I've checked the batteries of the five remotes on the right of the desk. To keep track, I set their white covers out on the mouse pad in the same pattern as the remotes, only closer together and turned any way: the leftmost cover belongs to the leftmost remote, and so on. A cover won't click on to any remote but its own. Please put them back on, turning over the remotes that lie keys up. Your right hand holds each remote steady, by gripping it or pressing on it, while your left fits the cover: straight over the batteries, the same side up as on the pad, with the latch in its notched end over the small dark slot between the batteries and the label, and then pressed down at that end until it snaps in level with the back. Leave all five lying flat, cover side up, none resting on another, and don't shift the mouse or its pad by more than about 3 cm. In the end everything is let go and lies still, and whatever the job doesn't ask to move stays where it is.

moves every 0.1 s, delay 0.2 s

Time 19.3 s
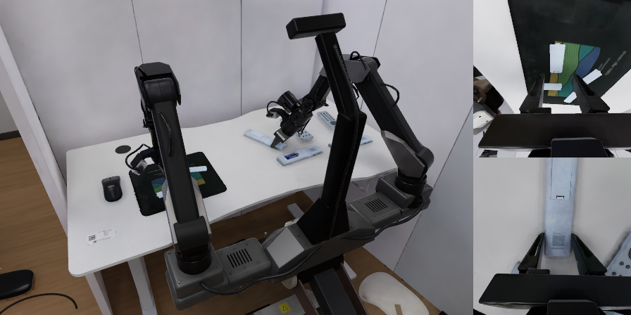C535 R540672514460586531562501578049 L449664446500600500446500584050

R501499502
hold
hold
hold
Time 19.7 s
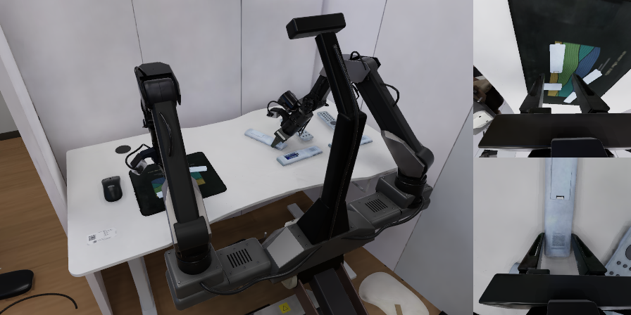C535 R540672515460586532563500578049 L449664446500600500446500584050

hold
R500499500500500500520
R500499500500500500520
R499499499500500500514
hold
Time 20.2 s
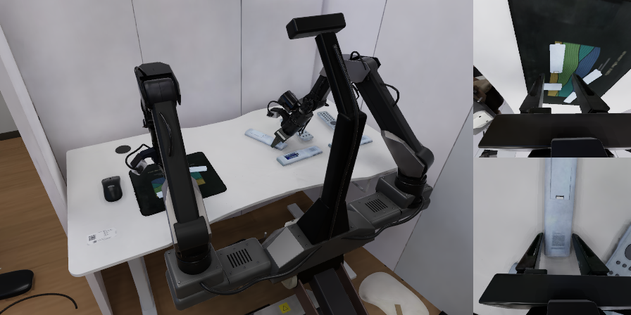C535 R541672515460586532563500578066 L449664446500600500446500584050

hold
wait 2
R500492500
R500485500
R504473498500494501500
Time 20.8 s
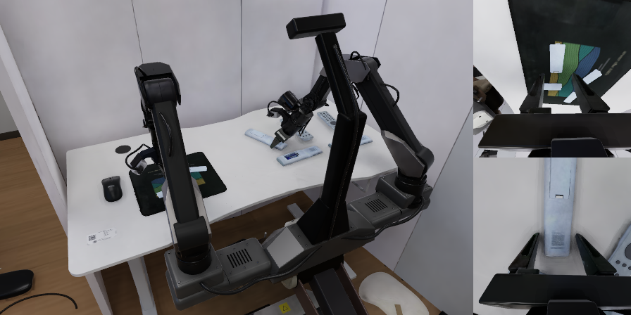C535 R541672514462587531563500578067 L449664446500600500446500584050

R508465497501489502500
R522475491500477502500
R535488487500465501500
R545499483499463499500
